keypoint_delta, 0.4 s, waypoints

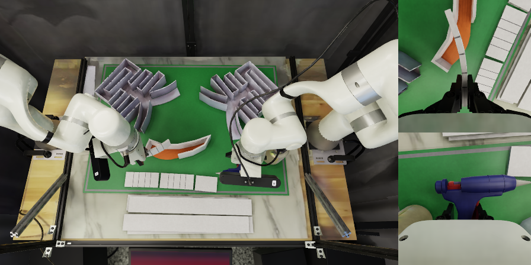R 151 894 215, 2 100 -1, -100 2 8, 36. L -195 837 229, 9 100 3, 29 0 -96, 7. Camera 970, -1 94 34, 100 1 0

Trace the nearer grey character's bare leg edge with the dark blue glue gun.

R523555482481502508508500497 L500500500498500507502500493
